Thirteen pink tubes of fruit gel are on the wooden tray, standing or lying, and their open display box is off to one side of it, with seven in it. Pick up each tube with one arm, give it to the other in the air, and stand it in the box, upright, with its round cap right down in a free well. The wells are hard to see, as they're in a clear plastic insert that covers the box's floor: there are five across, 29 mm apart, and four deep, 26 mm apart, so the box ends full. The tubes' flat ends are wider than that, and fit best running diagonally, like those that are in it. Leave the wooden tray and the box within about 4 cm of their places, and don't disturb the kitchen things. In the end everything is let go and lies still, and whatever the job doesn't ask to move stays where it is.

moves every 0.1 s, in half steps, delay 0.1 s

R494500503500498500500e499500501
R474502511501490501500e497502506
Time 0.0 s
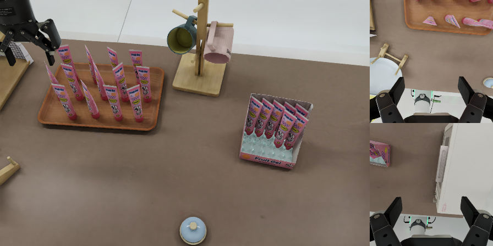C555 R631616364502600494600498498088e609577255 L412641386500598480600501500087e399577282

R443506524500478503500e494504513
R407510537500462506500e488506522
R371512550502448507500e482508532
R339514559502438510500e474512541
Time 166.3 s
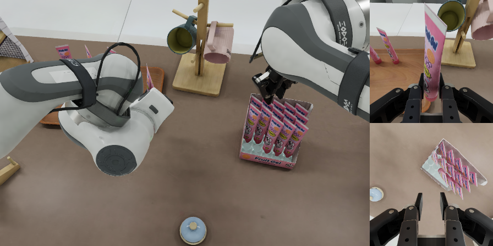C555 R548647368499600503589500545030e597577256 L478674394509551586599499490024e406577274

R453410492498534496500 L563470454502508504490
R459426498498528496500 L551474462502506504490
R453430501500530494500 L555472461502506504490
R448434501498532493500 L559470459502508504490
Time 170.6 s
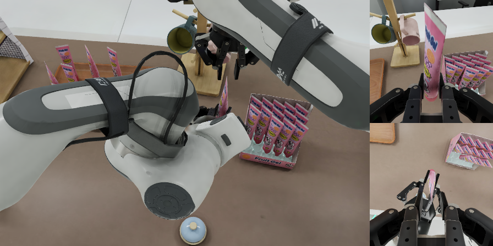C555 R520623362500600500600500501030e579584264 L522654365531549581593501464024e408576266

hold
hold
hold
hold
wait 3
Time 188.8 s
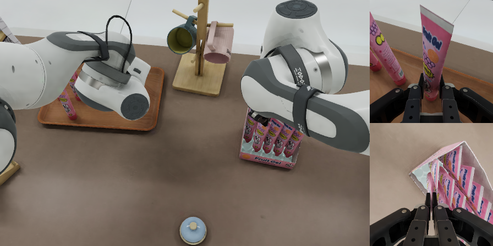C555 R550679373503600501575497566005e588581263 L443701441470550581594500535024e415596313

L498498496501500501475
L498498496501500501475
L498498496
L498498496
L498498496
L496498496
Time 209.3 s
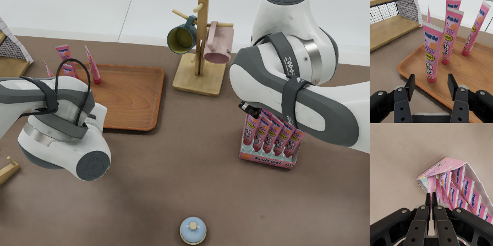C555 R544674375502600502574498567005e585582264 L416693394458550576587500549057e403576274

R500502494 L494516516
R500500494 L495512514
R498498496 L495508514
R498496496 L496508510
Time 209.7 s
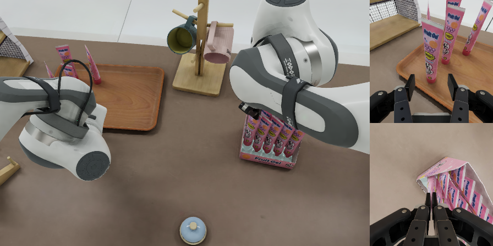C555 R544674375502600502574498567005e585582264 L416694395458549576587500549057e403577276

R498496496 L497506506
R498496496 L500504503
R500496497
R500496497
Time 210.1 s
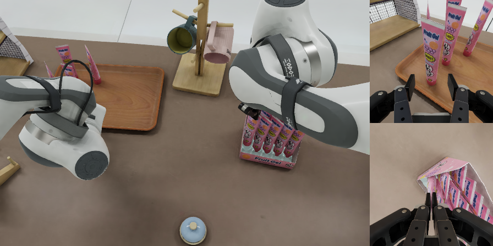C555 R543675375502600502574498568005e585582264 L415695396458549576588500548057e403577278

R501496499
R501496499
R501496499
hold
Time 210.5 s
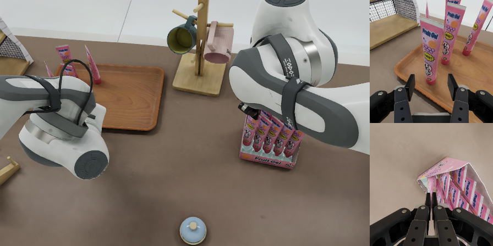C555 R543674375501600502574498568005e585582264 L415695396459550576588500548057e403577278

hold
hold
R503502497
hold
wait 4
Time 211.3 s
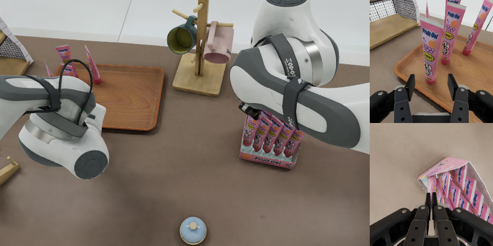C555 R544674374501600502574498568005e585582264 L415695396459550576588500548057e403577278

R500502500 L494506513
R500504503 L484514526
R500506503 L479520538
R499508504 L479530543
R499508504 L488532535
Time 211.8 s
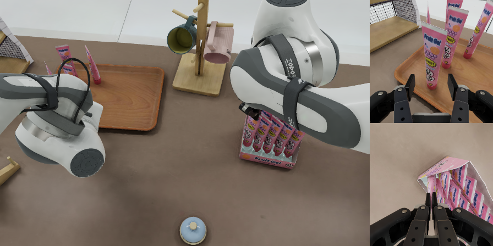C555 R544674374501600501574498568005e585582264 L413695398459549577588500547057e403577278

R499508504 L492534533
R497510506 L496534531
R497508506 L498528526
R496510507 L497524524
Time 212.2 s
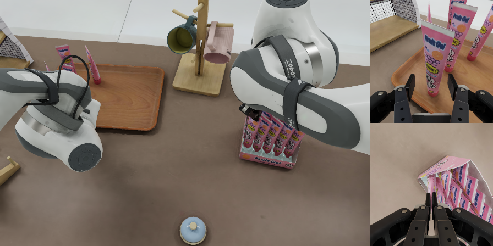C555 R544675374501600501574498568005e585582264 L410698403459549577588500548057e403578283

R496510507 L498522523
R496512507 L499520518
R496514507 L501518514
R496516507 L503516511
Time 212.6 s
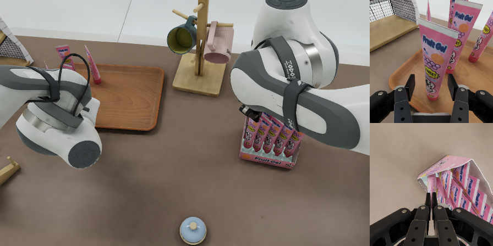C555 R544676373501600501574498567005e585582264 L409699405459549577588500548057e404579286

R496518507 L503514508
R496518507 L505512507
R496520507 L504512504
R495516509 L506508503
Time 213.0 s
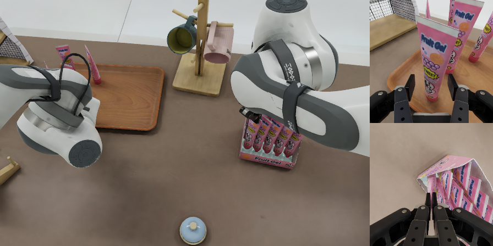C555 R544677373501600501574498567005e585582264 L409700405459549576588500548057e404579287

R493514507 L504504501
R493512507 L504500498500498500476
R495510509 L504498498500498500476
R495510509 L503496497500498500478
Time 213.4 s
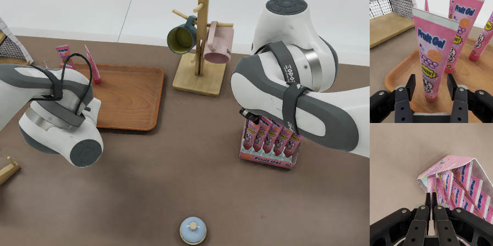C555 R544678373501600501574498567005e585582264 L410701406459550576588500548047e404580289

R495510509 L503496497
R495510509 L504498496
R495508509 L503498494
R496506507 L503498494
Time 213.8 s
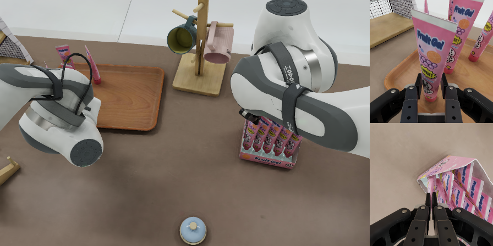C555 R544678373501600501574499567005e585582264 L410701406459550576588500548033e404580289

R497502506 L501498496
R499500504 L500496497
R499500504 L497496497
R499500504 L496496499
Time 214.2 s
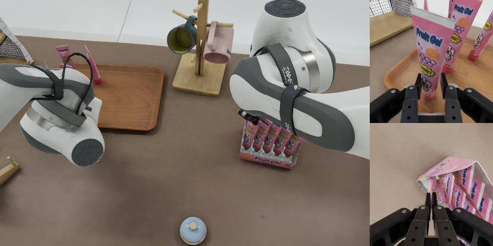C555 R544679374501600501574498567005e585582264 L410701406459550576587499549033e404580288

R499500504 L496496499500500503466
R499500504 L499496499500500503466
L499496499500502503468
L499498499500502503474
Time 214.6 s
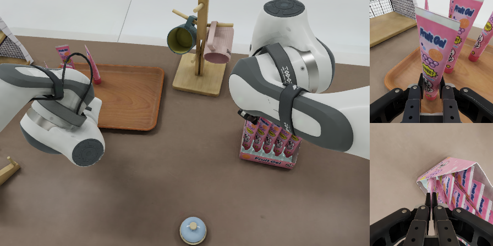C555 R544679374501600502574498568005e584582264 L410701406458550576587499549025e404580288

L499498499499502501474
L499498499499502501474
hold
hold
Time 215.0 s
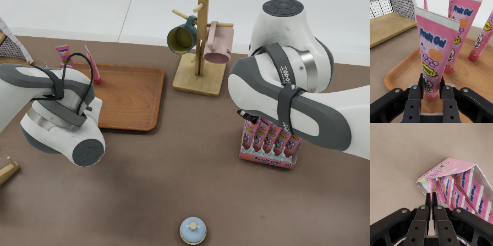C555 R543679374501600502574498568005e584583264 L410701406458550576587500548025e404580288

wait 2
L498498496
L500496494
L500496494
L500496494
L500496494
L500496494
L500498494
L501498496
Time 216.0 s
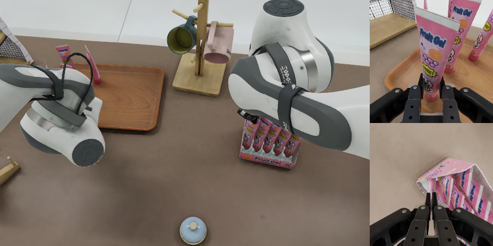C555 R543679375501600502574498567005e584583264 L410701406458550576588500548025e404580288

hold
hold
hold
hold
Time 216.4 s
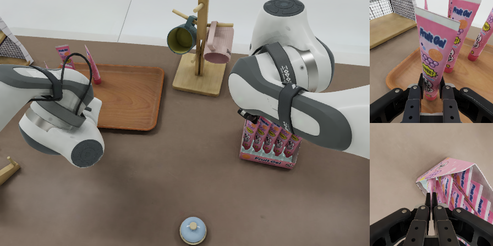C555 R544679374501600502574498567005e584583264 L410700405458550576588500548025e404579287

hold
R499500499500500500514 L499494501
R499500499500500500506 L499486501
R499500499500500500506 L504460496500502500490
L508436488500504500490
